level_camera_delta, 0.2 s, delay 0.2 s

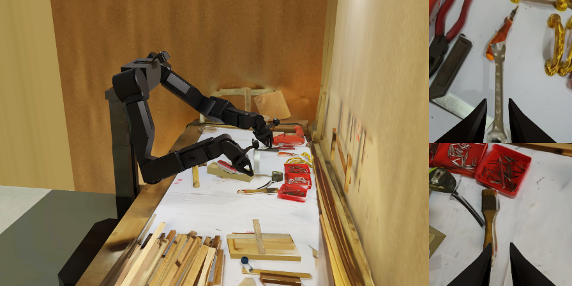R 149 701 1563, 61 79 4, 8 -1 -100, 21. L 275 733 1973, 43 88 20, 40 1 -92, 25. Camera 807, 0 34 94, 100 0 0

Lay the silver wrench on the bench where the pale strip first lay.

R500500500500500500501 L460487548500514495475
